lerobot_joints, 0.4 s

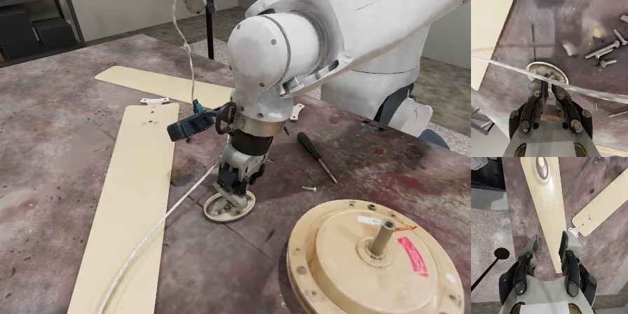R joints -105 63 83 -115 -34 -44 -20, 349 -253 201, 7 41 -91, 97 16 15, 41. L joints 9 -82 18 -39 22 -43 -43, 592 113 24, 18 -12 -98, -97 -17 -16, 4. Camera 806 355 384, -51 -57 -65, -74 67 0
{"right_j1.pos": -104.8, "right_j2.pos": 62.9, "right_j3.pos": 83.5, "right_j4.pos": -115.2, "right_j5.pos": -33.9, "right_j6.pos": -43.5, "right_j7.pos": -20.2, "right_grip.pos": 33, "left_j1.pos": 9.0, "left_j2.pos": -81.9, "left_j3.pos": 18.5, "left_j4.pos": -39.3, "left_j5.pos": 22.0, "left_j6.pos": -42.7, "left_j7.pos": -43.2, "left_grip.pos": 3}

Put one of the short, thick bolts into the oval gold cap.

{"right_j1.pos": -104.8, "right_j2.pos": 62.9, "right_j3.pos": 83.5, "right_j4.pos": -115.2, "right_j5.pos": -33.9, "right_j6.pos": -43.5, "right_j7.pos": -20.2, "right_grip.pos": 33, "left_j1.pos": 9.1, "left_j2.pos": -82.2, "left_j3.pos": 18.5, "left_j4.pos": -38.6, "left_j5.pos": 22.0, "left_j6.pos": -43.0, "left_j7.pos": -43.0, "left_grip.pos": 12}
